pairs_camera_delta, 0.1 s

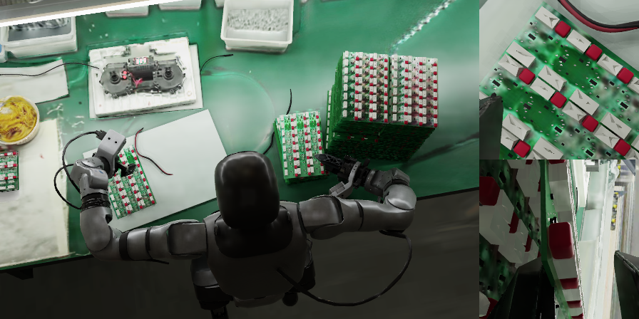R 204 0 1526, -86 -36 35, -18 -43 -89, 23. L -302 2 1534, 31 -16 94, 87 45 -21, 68. Camera 1504, 0 -34 -94

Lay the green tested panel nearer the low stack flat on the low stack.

R: position x=+22 y=+12 z=-3 rotation rx=-0.4 ry=+0.3 rz=-0.1 grip=+1 | L: position x=-4 y=-10 z=-6 rotation rx=+1.6 ry=-0.9 rz=-0.2 grip=+1
